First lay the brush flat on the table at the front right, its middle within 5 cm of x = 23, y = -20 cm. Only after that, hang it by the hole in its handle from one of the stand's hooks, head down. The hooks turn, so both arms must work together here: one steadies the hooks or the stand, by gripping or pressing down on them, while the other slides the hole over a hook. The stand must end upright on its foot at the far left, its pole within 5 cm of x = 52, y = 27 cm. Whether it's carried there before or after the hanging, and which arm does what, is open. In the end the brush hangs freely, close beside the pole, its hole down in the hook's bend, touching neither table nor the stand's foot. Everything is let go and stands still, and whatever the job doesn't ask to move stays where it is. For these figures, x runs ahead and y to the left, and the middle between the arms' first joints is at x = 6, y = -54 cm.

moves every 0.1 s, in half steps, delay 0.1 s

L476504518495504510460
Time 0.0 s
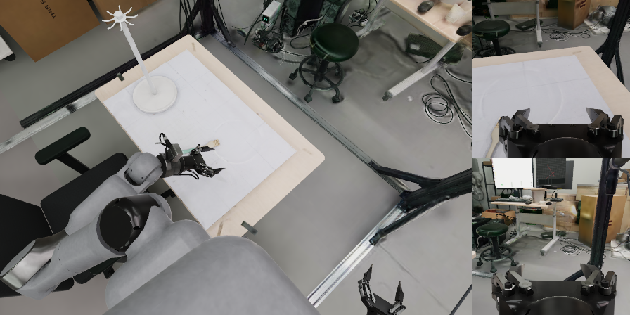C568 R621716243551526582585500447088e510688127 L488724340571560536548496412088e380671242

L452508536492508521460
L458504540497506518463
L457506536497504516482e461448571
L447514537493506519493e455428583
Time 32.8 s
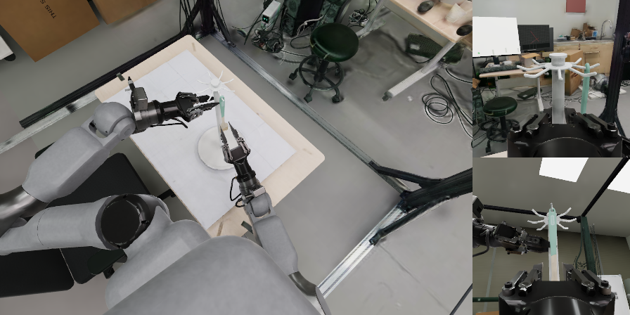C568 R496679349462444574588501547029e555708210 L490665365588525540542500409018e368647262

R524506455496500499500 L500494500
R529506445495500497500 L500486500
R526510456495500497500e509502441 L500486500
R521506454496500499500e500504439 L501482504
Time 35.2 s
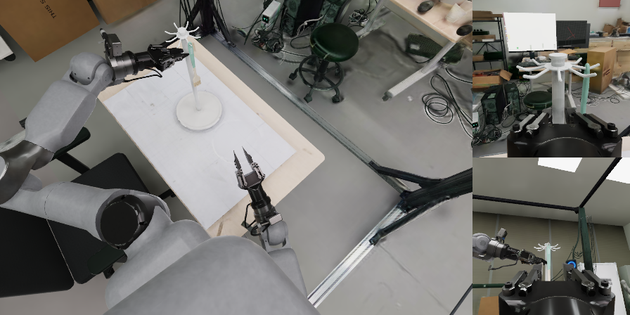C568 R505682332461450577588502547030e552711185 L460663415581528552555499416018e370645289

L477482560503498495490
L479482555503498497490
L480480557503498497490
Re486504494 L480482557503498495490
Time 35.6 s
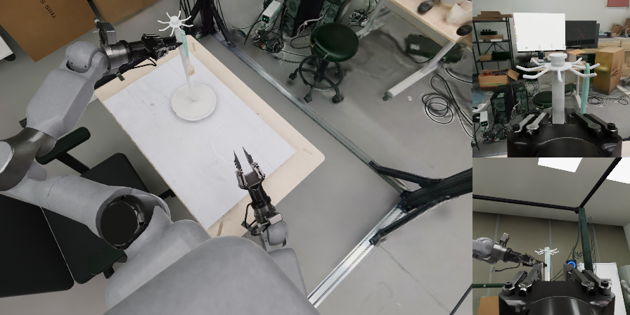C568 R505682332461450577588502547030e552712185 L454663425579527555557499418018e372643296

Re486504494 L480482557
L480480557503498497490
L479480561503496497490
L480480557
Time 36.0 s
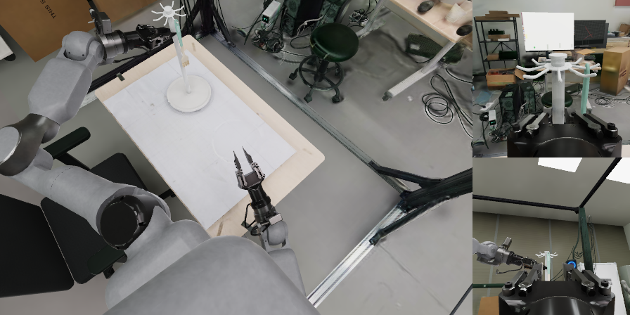C568 R505682332461450577588502547030e551712185 L447663439577527558561500420018e376641305

L480480557503498495490
L480480557
L487480546503500497490
L493482538503498497490
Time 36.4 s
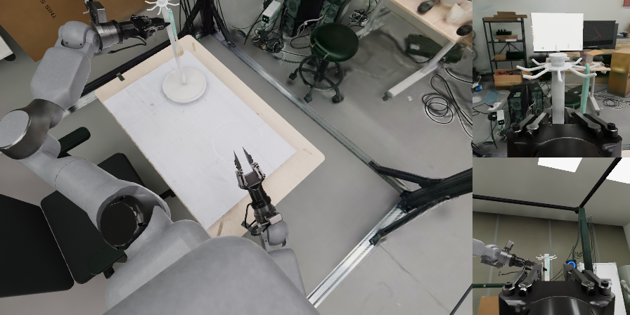C568 R505682332461450577588502547030e551712185 L440663450575527560562500422018e380638313

L495480531e519498528
L499480525
L504484520
Re488504495 L509490514
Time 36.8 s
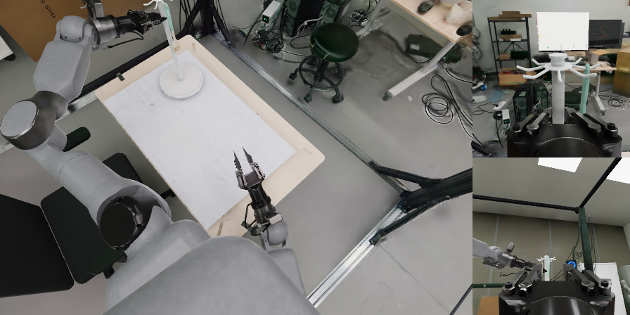C568 R505682332460450577588502547030e550712185 L437663456574527561564500423018e383637318

Re488504495 L511492509
L514492504
L516492499
L516496499
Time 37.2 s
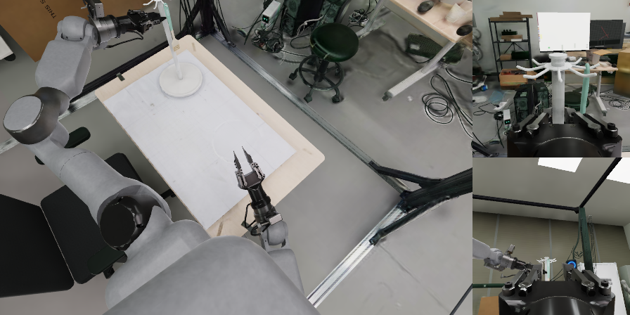C568 R505682332460450577588502547030e549713185 L436665457574527561564500423018e384636320

L515496500
L514498498
L511502496
L511502496
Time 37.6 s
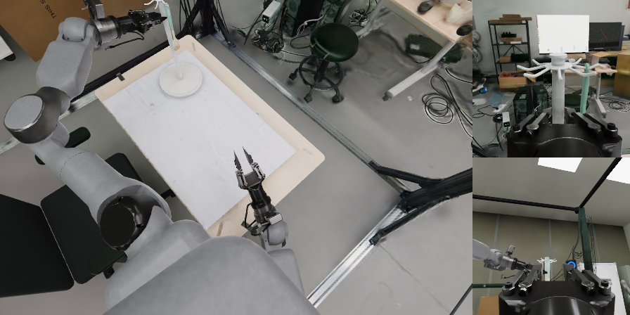C568 R505682332461450577588502547030e549713185 L437665457575525561563500423018e384636320

L511502496
L510500497
L510500497
L510500497
L510500497
L510500497
L510500497
L508500498500500500518
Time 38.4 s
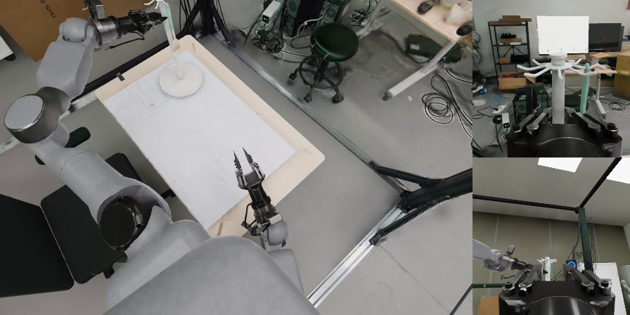C568 R505682332460450577588502547030e549713185 L437665457575525561563500423018e384636320

L505500496498500501518
L501498496499500498514
L497494497
L475490479
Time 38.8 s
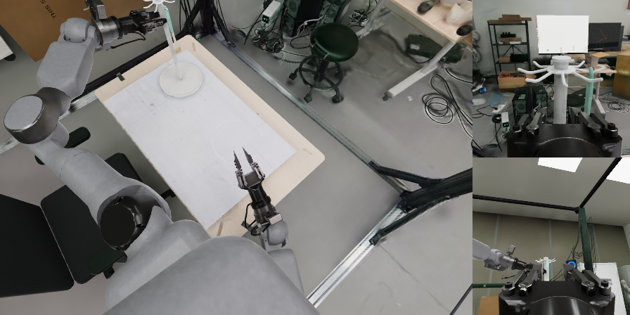C568 R505682332460450577588502547030e549713185 L438665456575525561563499423034e383637319

L457482463
L448478462
L471482475
L480484481
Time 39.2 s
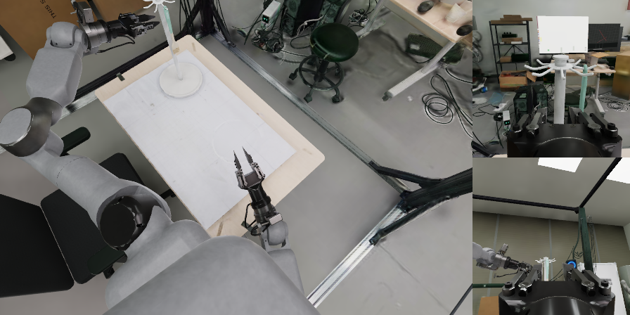C568 R505682332460450577588502547030e549713185 L429662450575525562564499423034e379639313

L481486479
L475488481
L480490483
L485490486
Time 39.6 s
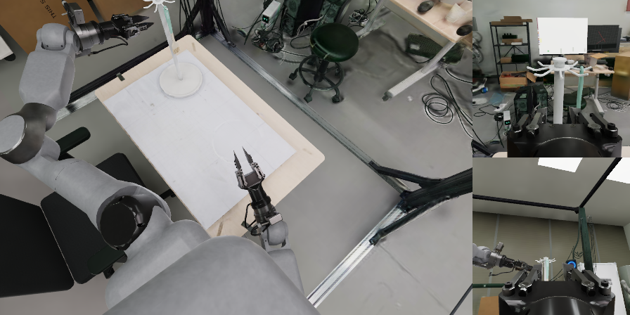C568 R505682332460450577588502547030e549713185 L426661447575525561563499423034e378640310

L488492489
L491494490
L491494490
L491494490
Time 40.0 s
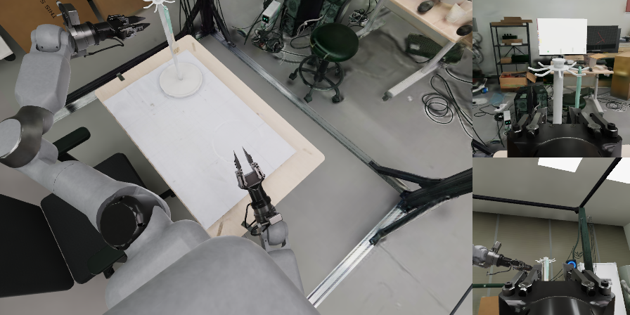C568 R505682332460450577588502547030e549713185 L423660444575525561563499423034e377641308

L491494492
L494494494
L497496497
hold
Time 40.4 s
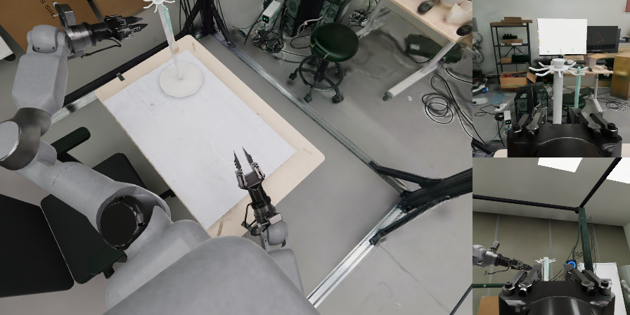C568 R505682332460450577588502547030e549713185 L422659443575524561563499423034e376641307

hold
hold
hold
hold
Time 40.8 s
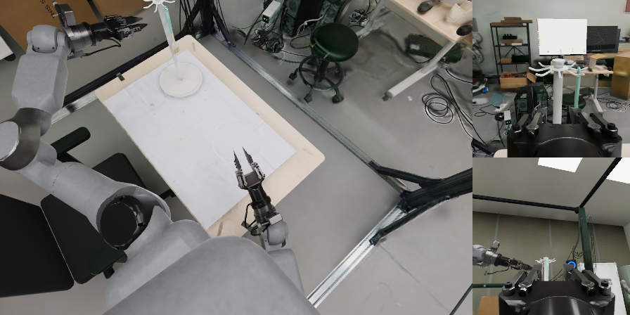C568 R505682332460450577588502547030e549713185 L422659443575524561563499423034e376641307

hold
hold
hold
hold
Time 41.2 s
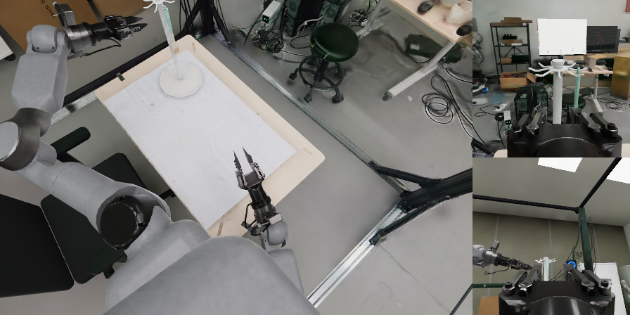C568 R505682332460450577588502547030e549713185 L422659443575524561563499423034e376641307

hold
hold
hold
hold
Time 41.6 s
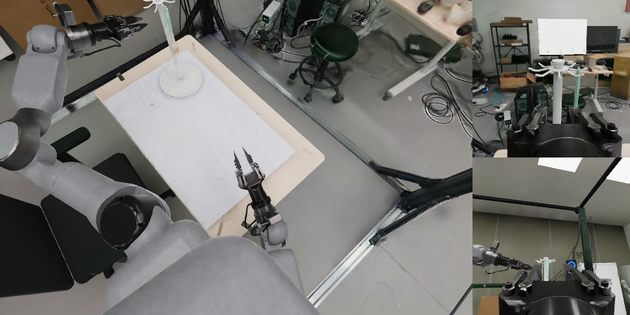C568 R505682332460450577588502547030e549713185 L422659443575524561563499423034e376641307

done
